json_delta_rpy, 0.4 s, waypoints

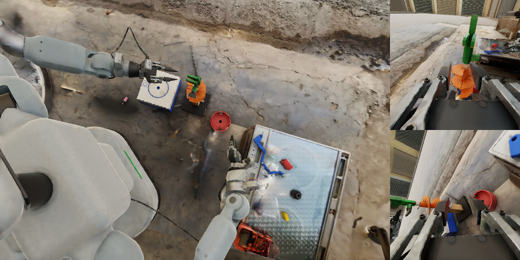R 496 -173 277, 54 71 -45, 15 -60 -78, 38. L 433 198 363, 77 -60 -21, -60 -80 6, 35. Camera 319 -126 1253, 6 9 -99, 83 -56 0

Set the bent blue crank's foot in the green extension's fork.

{"right": {"position": {"x": 29.8, "y": -92.1, "z": -22.0}, "rotation": {"roll": -24.7, "pitch": -8.8, "yaw": 12.3}, "grip": 0.39}, "left": {"position": {"x": -0.5, "y": -0.6, "z": -0.1}, "rotation": {"roll": -0.2, "pitch": -0.1, "yaw": 0.2}, "grip": 0.33}}
